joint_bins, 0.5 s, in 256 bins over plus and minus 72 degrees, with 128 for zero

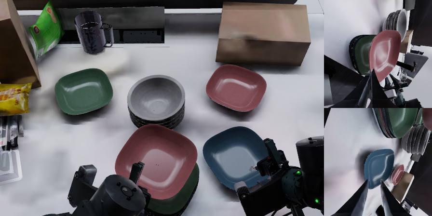R joints 14 72 32 -10 -9 -101, 305 -197 73, 56 32 -76, 67 36 65, 30. L joints -57 79 44 -11 -21 -106, 253 37 119, 65 -35 -68, 58 -35 74, 3. Camera 7 0 708, 60 0 -80, -3 -100 -2

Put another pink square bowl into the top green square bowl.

128 126 126 128 129 128 86 127 129 129 128 127 127 0
